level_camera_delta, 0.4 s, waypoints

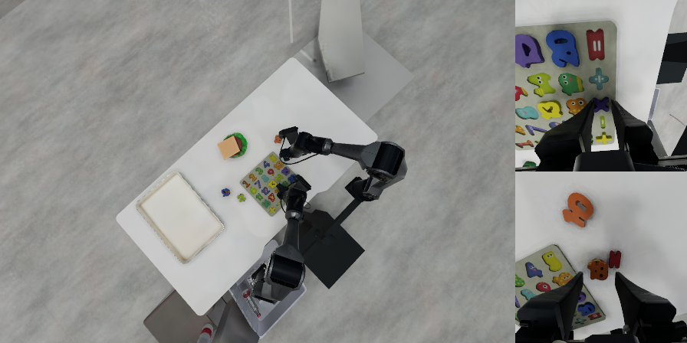R 162 903 189, -1 100 0, 96 1 28, 49. L 133 923 -9, -2 100 -1, 68 1 -73, 27. Camera 943, 0 99 12, 100 0 0

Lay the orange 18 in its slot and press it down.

R500508499500499499495 L500500498500500500504
